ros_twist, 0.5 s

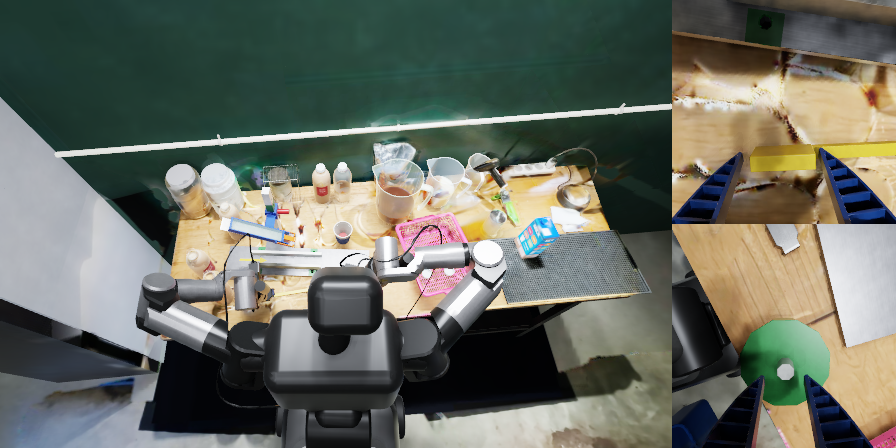R 260 -107 138, 7 19 -98, 94 -33 0, 34. L 281 289 27, 26 3 -97, 15 -99 0, 67. Camera -181 -18 1344, 51 1 -86, -1 -100 -2

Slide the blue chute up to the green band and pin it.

right_twist: {linear: {x: 0.000, y: 0.000, z: 0.000}, angular: {x: 0.00, y: 0.00, z: 0.00}}
right_gripper: {position: 0.034}
left_twist: {linear: {x: -0.002, y: 0.000, z: 0.147}, angular: {x: 0.00, y: 0.01, z: 0.00}}
left_gripper: {position: 0.067}
